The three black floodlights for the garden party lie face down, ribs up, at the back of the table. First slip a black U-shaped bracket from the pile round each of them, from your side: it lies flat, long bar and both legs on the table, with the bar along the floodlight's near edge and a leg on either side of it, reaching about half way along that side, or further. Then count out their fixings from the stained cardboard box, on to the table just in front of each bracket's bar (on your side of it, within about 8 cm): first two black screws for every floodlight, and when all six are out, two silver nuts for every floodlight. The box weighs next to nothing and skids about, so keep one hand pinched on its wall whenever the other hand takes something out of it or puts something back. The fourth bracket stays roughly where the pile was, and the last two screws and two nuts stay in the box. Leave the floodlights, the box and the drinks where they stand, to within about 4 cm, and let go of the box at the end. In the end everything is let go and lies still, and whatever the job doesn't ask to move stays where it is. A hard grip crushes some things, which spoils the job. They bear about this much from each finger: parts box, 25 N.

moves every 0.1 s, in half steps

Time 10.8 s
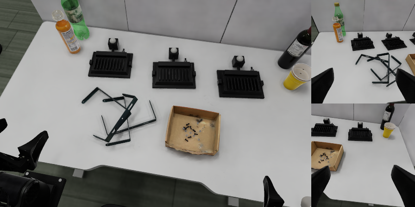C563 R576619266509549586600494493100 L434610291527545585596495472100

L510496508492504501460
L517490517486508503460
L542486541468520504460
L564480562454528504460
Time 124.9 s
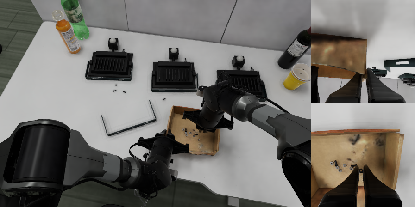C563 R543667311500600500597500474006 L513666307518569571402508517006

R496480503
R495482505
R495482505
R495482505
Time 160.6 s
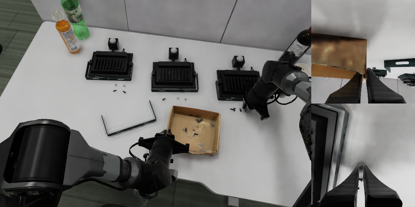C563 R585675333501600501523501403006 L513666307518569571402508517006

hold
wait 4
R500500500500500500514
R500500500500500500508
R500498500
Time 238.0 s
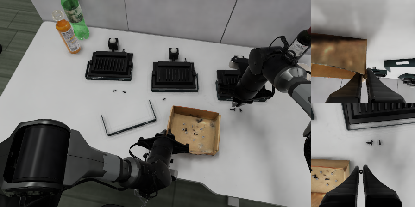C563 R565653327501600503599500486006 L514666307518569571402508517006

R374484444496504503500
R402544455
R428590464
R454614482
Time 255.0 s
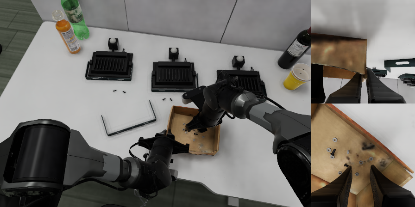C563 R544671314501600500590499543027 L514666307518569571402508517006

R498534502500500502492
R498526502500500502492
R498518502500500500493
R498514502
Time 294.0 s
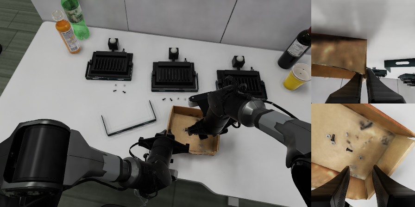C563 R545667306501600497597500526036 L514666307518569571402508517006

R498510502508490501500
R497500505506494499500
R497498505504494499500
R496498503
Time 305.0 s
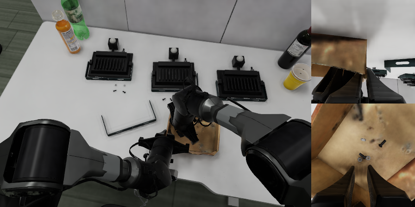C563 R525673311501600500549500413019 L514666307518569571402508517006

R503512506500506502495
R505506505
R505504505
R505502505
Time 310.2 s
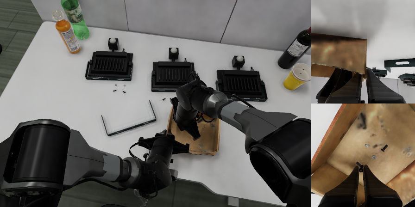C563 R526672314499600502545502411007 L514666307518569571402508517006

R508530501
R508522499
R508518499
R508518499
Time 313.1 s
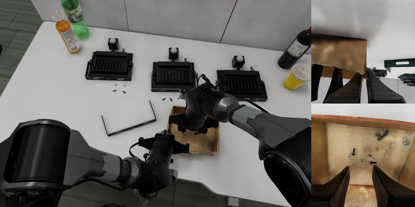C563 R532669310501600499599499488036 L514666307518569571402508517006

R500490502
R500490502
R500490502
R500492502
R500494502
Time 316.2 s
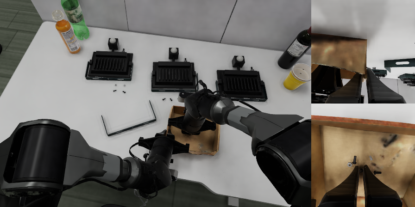C563 R532676311499600502599501489006 L514666307518569571402508517006

R508506497498500498495
R508506497497500496495
R508506497498500498506
R506504497
R506504497
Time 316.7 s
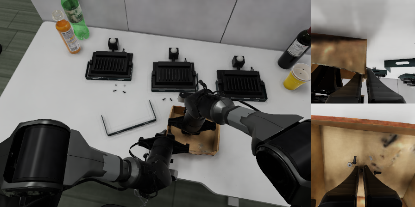C563 R532676311499600502599501489007 L514666307518569571402508517006

R506496497
R508488497
R507464495
R505442493
R503432491
R493428495
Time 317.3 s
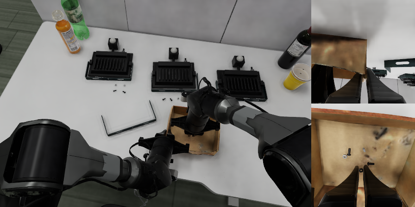C563 R534671309501600498599499489007 L514666307518569571402508517006

R490446502
R489460506507500503500
R489472508507500503500
R487474508507500503500
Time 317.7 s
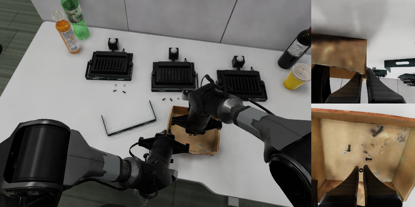C563 R534668309501600498599499489007 L514666307518569571402508517006

R487474508507500503500
R487474508507500503500
R489478506
R492486503
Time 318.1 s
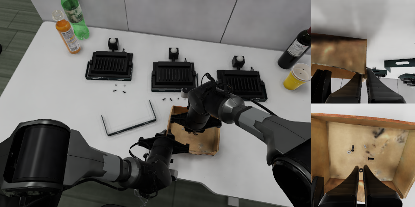C563 R533665310500600501599500489007 L514666307518569571402508517006

R496494501
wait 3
R518494507500506500500
R533488512500510500500
R572474528500522500500
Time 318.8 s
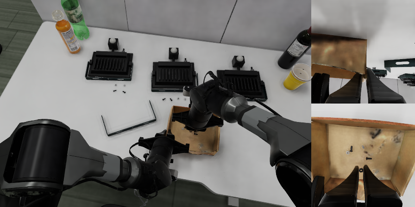C563 R534664310500600501599500487007 L514666307518569571402508517006

R607462541500534500500
R633468551500542500500
R646478553498544500500
R650502552498544500500
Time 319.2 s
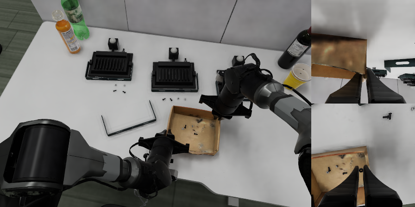C563 R557658320500600502592501461007 L514666307518569571402508517006

R650522552498544500500
R647544550496544501500
R645556549496542501500
R626562544498538500500
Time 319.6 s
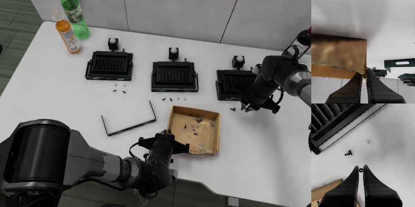C563 R578662328501600501580500441007 L514666307518569571402508517006

R611566539500532500500
R572564528500522500500
R544558518500514500500
R520544511500506500500
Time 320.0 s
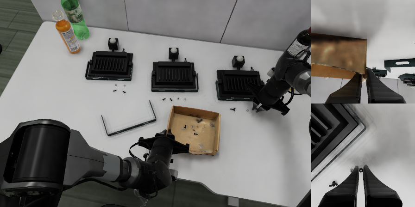C563 R592671332501600499571499430007 L514666307518569571402508517006

R509532506
R505520505
R507514505
R507512503
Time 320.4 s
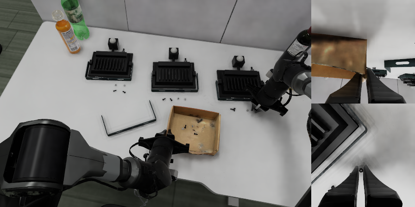C563 R592674332501600499571499429007 L514666307518569571402508517006

R507512503
R505512503
R507512503
R504510501
R504506501
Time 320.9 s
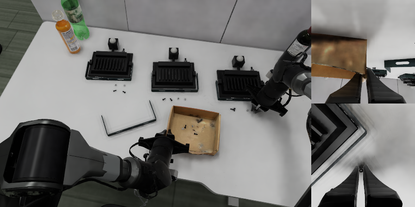C563 R593675333501600499570499429007 L514666307518569571402508517006

hold
hold
hold
hold
R500500500500500500514 L500500500502500500518
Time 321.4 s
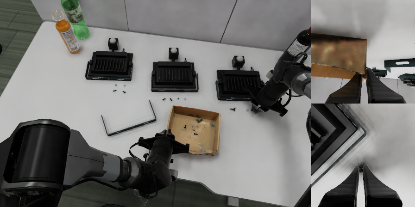C563 R593675333501600499570499429007 L514666307518569571402508517006

R500500500500500500508 L500500500500500500518
R500496500 L500500500500500500509
R500494500
R497476496500498500500 L500492500
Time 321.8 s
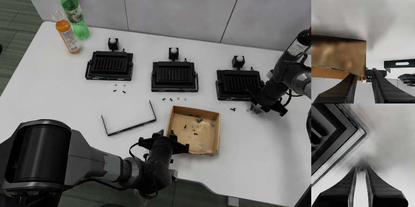C563 R593675333501600500570499429015 L513666307518569570402508517023

R492458491500494500500 L500486498
R478424478500478500500 L497468496
R465396462500464500500 L497452494
R447388443498448498500 L482432493
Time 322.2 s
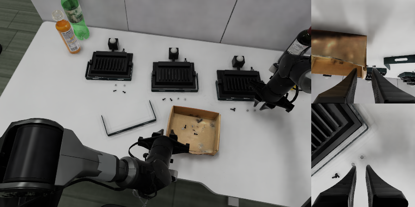C563 R591663331501600503578501437015 L513662306518569570402508517023

R434390429496438499500 L466420492
R441418435494446499500 L444414494
R456442447494456499500 L430412493
R473470464494474501500 L438430495
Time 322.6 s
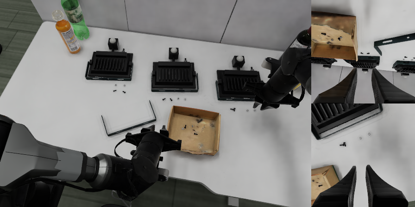C563 R583650324501600503592500460015 L505649305519569570402509518023

R485488476494486501500 L453448496
R493496483496494501500 L473470499
R493498485 L486484499
R493498485 L492490499
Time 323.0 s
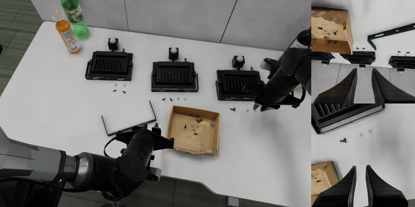C563 R583649323501600502593500463015 L501645305518569570402508517023

R492496487 L494492501
R494496491 L496492501
R495498495 L496492501
R497500496 L496494501
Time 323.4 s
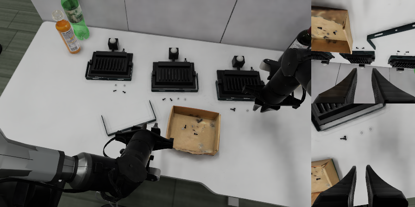C563 R582649321501600501593500464015 L501644305518569570402508517023

L498496502
hold
hold
hold
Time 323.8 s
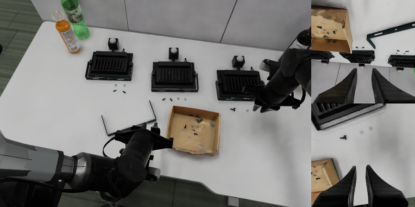C563 R582649321501600501593500464015 L501644305518569571402508517023

hold
hold
hold
hold
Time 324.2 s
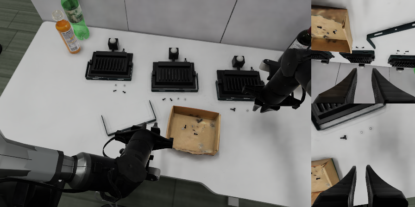C563 R582649321501600501593500464015 L501644305518569571402508517023

hold
hold
hold
hold
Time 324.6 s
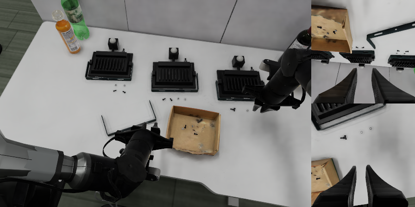C563 R582649321501600501593500464015 L501644305518569571402508517023

done
